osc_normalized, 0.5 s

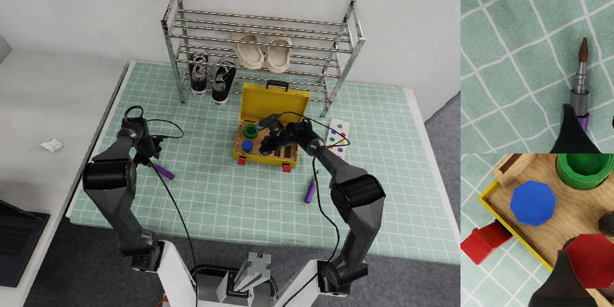R 409 -63 91, 29 30 -91, 66 -75 -3, 41. L 314 365 49, 1 1 -100, 88 -47 0, 37. Camera -117 40 910, 50 3 -87, 11 -99 3

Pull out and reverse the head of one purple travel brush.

[0.002, 0.002, 0.004, 0.000, 0.000, 0.000, 1.00, -0.001, -0.005, 0.001, 0.001, -0.001, -0.002, 0.29]
